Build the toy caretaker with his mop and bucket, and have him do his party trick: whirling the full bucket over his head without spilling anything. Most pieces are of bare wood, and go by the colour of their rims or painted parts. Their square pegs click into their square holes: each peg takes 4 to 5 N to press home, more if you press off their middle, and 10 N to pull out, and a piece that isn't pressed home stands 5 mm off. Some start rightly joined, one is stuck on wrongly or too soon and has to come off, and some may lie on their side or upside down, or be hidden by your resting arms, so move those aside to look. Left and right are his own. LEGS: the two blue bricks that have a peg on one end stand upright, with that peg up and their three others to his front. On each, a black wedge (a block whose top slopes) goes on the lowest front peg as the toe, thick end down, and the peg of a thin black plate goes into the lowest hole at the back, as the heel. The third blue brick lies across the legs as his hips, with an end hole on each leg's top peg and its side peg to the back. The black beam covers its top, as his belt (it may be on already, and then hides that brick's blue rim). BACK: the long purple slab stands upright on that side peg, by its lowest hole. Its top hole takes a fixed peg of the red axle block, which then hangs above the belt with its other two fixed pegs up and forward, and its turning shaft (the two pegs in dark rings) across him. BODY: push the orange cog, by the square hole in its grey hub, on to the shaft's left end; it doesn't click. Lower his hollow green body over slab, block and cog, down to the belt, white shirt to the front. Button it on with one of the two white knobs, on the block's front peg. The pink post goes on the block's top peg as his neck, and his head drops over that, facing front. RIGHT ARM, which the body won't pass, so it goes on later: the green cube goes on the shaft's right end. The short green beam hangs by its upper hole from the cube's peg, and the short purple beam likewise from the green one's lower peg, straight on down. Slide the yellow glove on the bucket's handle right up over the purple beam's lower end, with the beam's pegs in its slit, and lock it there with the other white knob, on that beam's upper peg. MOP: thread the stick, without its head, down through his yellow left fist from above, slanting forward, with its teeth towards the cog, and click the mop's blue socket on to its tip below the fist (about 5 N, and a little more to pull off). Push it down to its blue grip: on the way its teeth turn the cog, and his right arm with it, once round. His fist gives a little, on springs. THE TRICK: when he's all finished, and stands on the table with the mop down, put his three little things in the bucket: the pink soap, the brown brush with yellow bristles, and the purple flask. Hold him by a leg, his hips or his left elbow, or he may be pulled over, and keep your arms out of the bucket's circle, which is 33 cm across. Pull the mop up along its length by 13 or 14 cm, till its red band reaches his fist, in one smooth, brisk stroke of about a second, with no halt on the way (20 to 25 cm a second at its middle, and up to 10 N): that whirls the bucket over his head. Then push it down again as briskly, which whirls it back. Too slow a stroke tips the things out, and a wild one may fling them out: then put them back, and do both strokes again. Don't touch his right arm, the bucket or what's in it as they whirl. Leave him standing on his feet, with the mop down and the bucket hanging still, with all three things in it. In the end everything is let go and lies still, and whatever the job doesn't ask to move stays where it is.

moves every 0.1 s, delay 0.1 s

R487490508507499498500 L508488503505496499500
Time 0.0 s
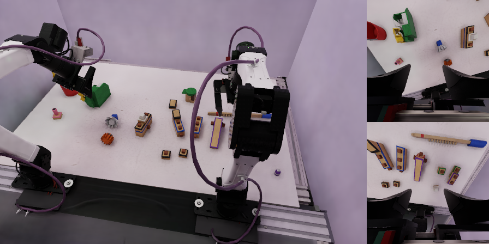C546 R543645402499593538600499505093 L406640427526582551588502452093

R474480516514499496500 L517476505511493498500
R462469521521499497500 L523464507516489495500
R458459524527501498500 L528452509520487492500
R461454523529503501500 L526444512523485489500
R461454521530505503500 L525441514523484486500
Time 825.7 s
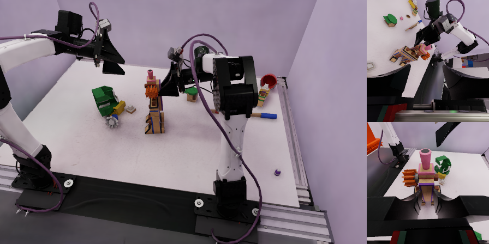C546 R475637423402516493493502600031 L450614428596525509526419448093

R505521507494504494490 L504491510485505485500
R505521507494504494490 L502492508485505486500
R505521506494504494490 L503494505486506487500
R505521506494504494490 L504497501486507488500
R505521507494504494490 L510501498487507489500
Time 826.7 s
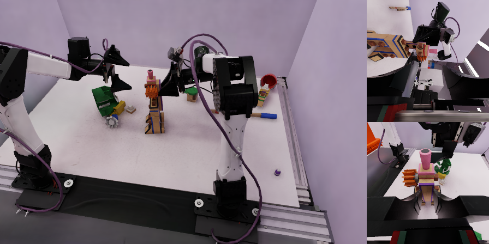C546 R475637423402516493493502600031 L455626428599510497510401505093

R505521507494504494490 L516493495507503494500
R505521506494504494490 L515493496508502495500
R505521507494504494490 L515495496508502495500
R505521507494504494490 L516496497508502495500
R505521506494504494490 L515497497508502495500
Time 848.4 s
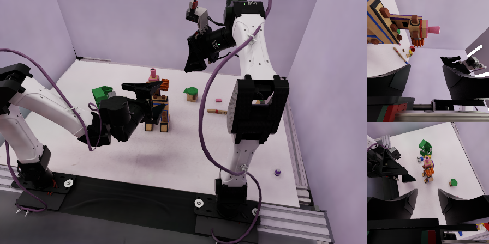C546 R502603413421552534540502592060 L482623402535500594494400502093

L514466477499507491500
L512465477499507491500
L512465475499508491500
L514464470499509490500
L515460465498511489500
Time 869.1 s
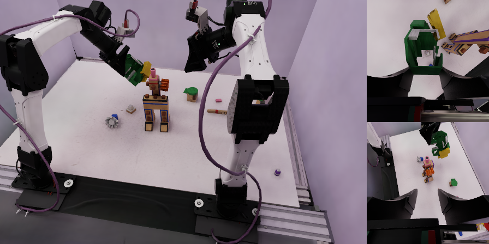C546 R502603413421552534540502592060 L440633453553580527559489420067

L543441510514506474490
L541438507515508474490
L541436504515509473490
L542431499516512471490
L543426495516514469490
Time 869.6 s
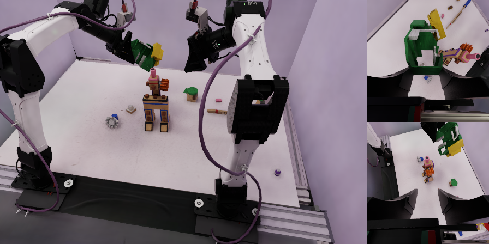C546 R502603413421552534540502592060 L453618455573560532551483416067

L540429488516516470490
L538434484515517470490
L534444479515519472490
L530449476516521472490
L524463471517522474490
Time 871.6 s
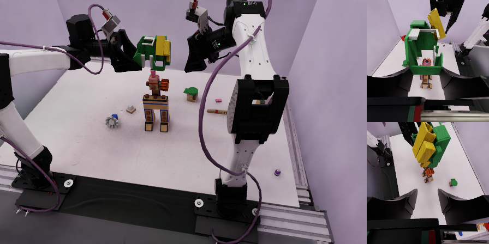C546 R502603413421552534540502592060 L467608427600501496496494400067

L508502503504500498490
L507501504504500498490
L506499506503500498490
L505499506503499498490
L505500506503499498490
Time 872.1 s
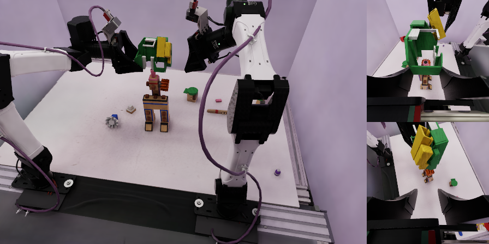C546 R502603413421552534540502592060 L468608427600501495495495400067

L505501506503499499490
L505501506503499499490
L505500506503499499490
L505500506503500499490
L505500506503500499490
L505500506503500499490
L505500506503499499490
L505500507503499499490
L505500506503499499490
L505500506
L504500506
L504500506
L504500506
L504500506
L504500506
L504500506
L503499505
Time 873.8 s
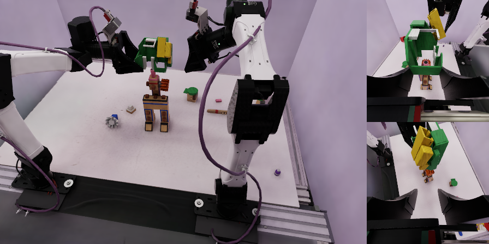C546 R502603413421552534540502592060 L468609427600501495495496400067

L502496503
L501495502
L501495502
L501495501
L501495501
L501495501
L501495501
L501495501
L501495501
L501495501
L501495501
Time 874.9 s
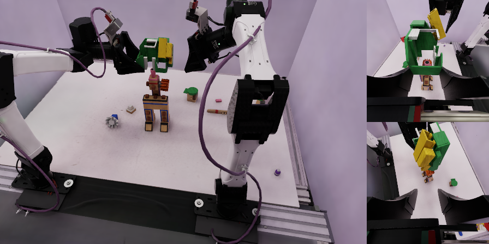C546 R502603413421552534540502592060 L469609428600500496496497400067

L500496501
L500497501
hold
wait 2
L502507501500501497490
L504514502501502495490
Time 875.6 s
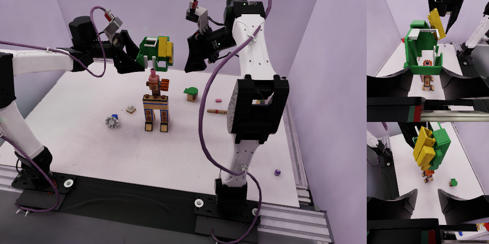C546 R502603413421552534540502592060 L469608428600499496496499400067

L504516501500502495490
L502524498497502498490
L500523495496502500490
L499521494497502500490
L499520494496501501490
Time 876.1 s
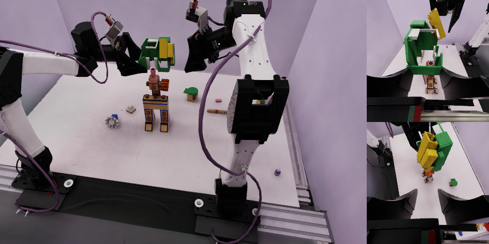C546 R502603413421552534540502592060 L471611430600494495496504400067

L499522494495501502490
L499523494494501502490
L498524494494502502490
L498526494494502502490
L498524494494501503490
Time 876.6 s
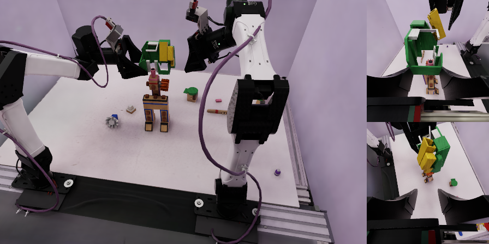C546 R502603413421552534540502592060 L471614430600494495495505400067

L498520494494501502490
L498516494494501502490
L498515494494501502490
L498516494494501503490
L498517494493501503490
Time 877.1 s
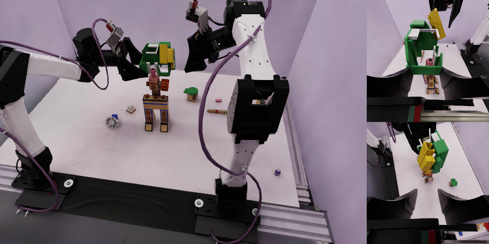C546 R502603413421552534540502592060 L471615430600493494495506400067

L498516494493501503490
L498516494493501503490
L498517494493501503490
L498517494493501503490
L498516494493501503490
L498516494493501503490
L498517494493501503490
L498516494493501503490
L498516494493501503490
L498516494493501503490
L498517494493501503490
L498516494494501503490
L498515495494501503490
L498512495495501502490
L498512495495501502490
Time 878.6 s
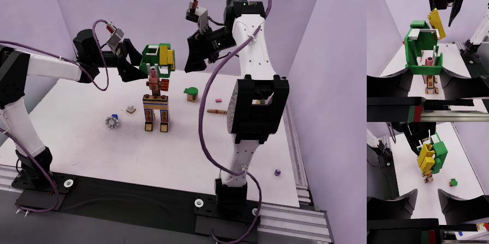C546 R502603413421552534540502592060 L471616429600494494495504400067

L498512495495501502490
L498511496495501502490
L498511496495501502490
L499509496496500502490
L499508497496500502490
L499507497497500501490
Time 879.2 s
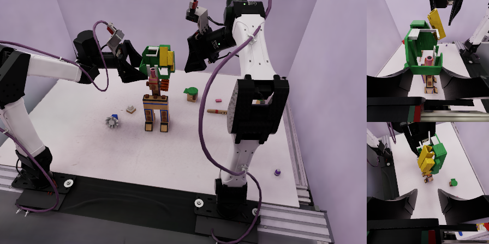C546 R502603413421552534540502592060 L471617429600494494495503400067

L499507497497501501490
L499507497497501501490
L499506497497501501490
L499506498497500501490
L497507496495500505490
L496507494493500509490
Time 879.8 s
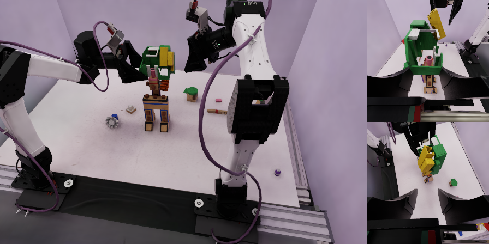C546 R502603413421552534540502592060 L471617429600495494495502400067

L496510494493500508490
L496505494496500506490
L497499496
L498495497
L498492498
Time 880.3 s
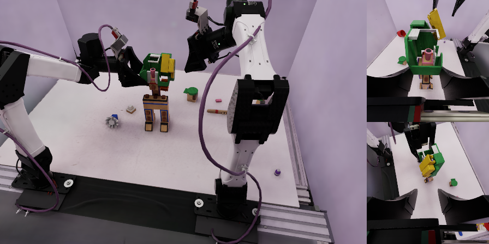C546 R502603413421552534540502592060 L470623428600502494495493400067

L498491498
L498491498
L498491498
L498491498
L498491498
L498491498
L498491498
L498491498
L498491498
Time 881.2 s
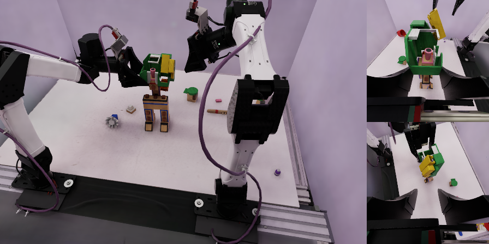C546 R502603413421552534540502592060 L470623428600502495495493400067

L499492499
L500495500
L500498501
hold
hold
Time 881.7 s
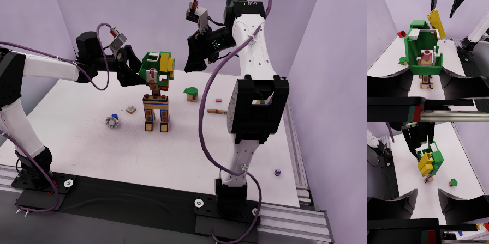C546 R502603413421552534540502592060 L470622427600502495495495400067

hold
hold
hold
L501499501
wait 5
L501500502503500497490
L501502502505500494490
L501504502505500494490
L500510501502500496490
L500517500
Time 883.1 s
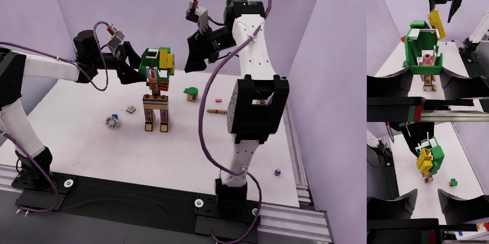C546 R502603413421552534540502592060 L470618428600496495495504400067

L499520499496500501490
L499520499495500502490
L499520499495500502490
L499521499494500502490
L499520499494500502490
L499521499494500502490
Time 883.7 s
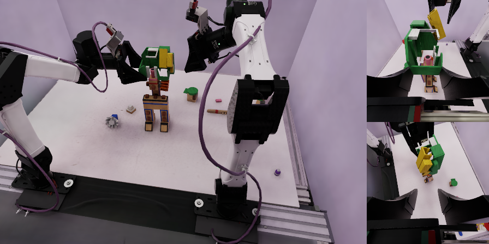C546 R502603413421552534540502592060 L470617428600495494495505400067

L499521499494500502490
L499521499494500502490
L498521499494500503490
L498521499494500503490
L498521499494500503490
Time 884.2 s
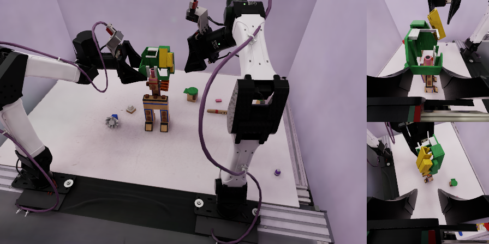C546 R502603413421552534540502592060 L470617428600495494495505400067

L498521499494500503490
L498522499494500503490
L498521498494500503490
L499520499495500502490
L499517499495500502490
L499516499496500502490
L499515499496500502490
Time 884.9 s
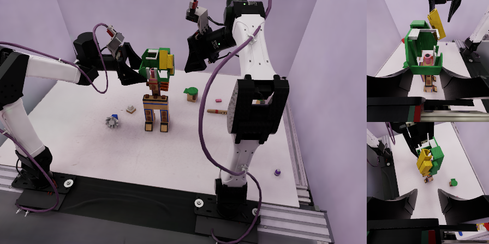C546 R502603413421552534540502592060 L470619428600496495495503400067

L499514499496500502490
L499514499496500502490
L499514499496500502490
L499514499496500502490
L499514499496500502490
L499513499496500502490
L499510500497500501490
L499505500
hold
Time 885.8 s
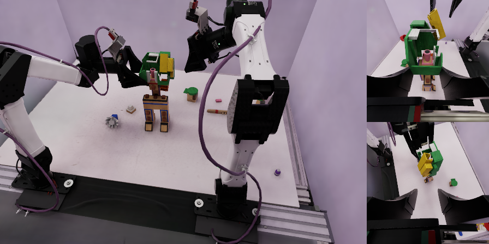C546 R502603413421552534540502592060 L470622428600497495495500400067

hold
hold
hold
L499502501
L500504501500499499490
L500508501
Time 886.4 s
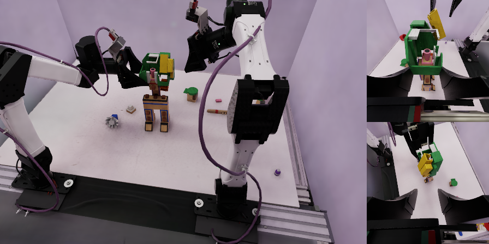C546 R502603413421552534540502592060 L470623428600497495495499400067

L500509501
L500509502
L500508502
L501507501
L500508501
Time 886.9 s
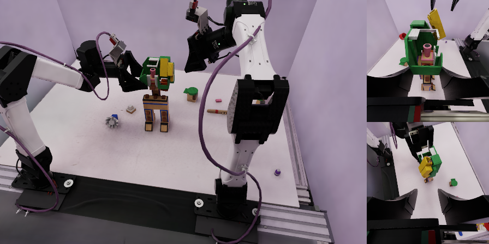C546 R502603413421552534540502592060 L470627428600497495495500400067

L500511500
L500511501
L500508501
L500504501
hold
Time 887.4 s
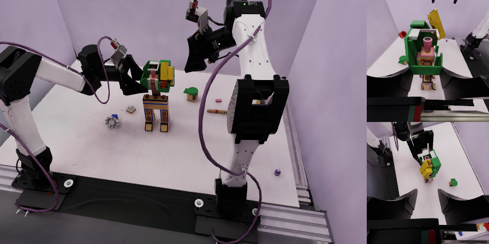C546 R502603413421552534540502592060 L470631428600497495495498400067

hold
hold
hold
hold
hold
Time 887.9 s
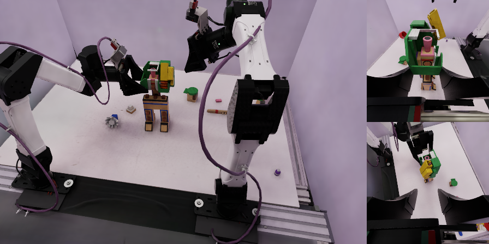C546 R502603413421552534540502592060 L470631428600497495495499400067

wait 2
L500508500500499501490
L500515500
L500522500
L500524501
L500517501
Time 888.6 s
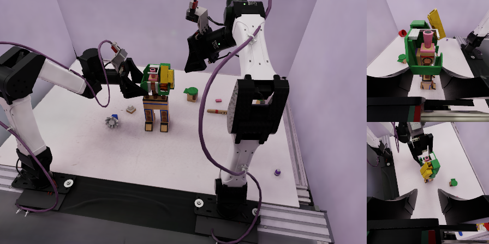C546 R502603413421552534540502592060 L470636428600498496496497400067

L501512501
L501510501503499500490
L501508501
L501508501
L501508501
